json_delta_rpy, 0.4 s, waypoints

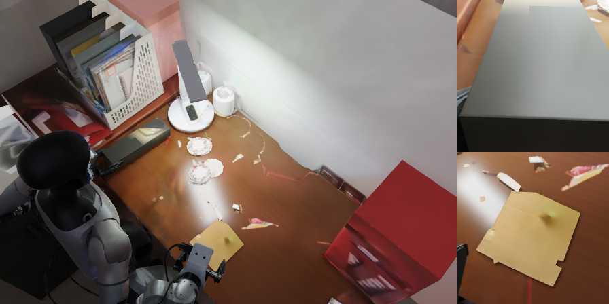R 160 -277 185, 74 34 -58, 38 -92 -6, 82. L 189 226 63, 98 -2 -18, -1 -100 1, 69. Camera -19 -541 1154, 38 39 -84, 71 -70 0

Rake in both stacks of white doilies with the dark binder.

{"right": {"position": {"x": 0.0, "y": -0.1, "z": 0.0}, "rotation": {"roll": -0.1, "pitch": 0.0, "yaw": 0.0}}, "left": {"position": {"x": -6.3, "y": 2.2, "z": -27.9}, "rotation": {"roll": 0.0, "pitch": -2.3, "yaw": -0.5}, "grip": 0.72}}
